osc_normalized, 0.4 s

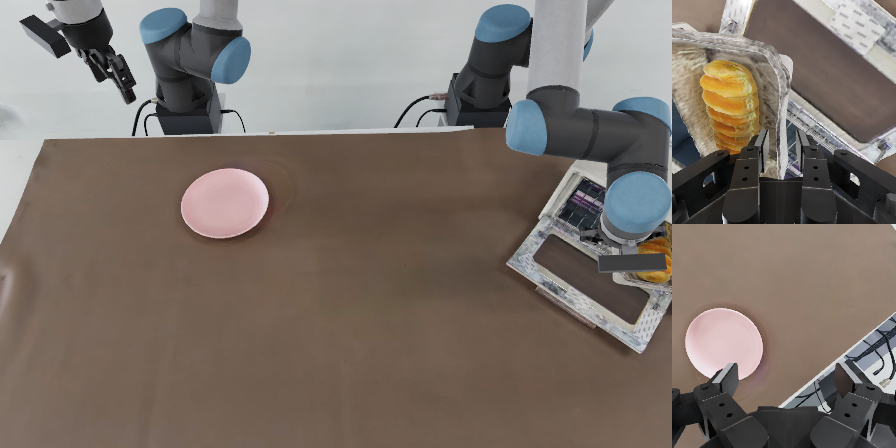R 329 -419 309, -1 0 -100, -68 -74 0, 85. L 587 518 152, -31 44 -84, -20 -90 -39, 26. Camera 1055 -31 905, -57 2 -82, 3 100 1

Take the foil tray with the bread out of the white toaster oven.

[0.000, 0.000, 0.000, 0.000, 0.000, 0.000, -1.00, -0.048, 0.067, -0.127, 0.000, 0.000, 0.000, 0.40]
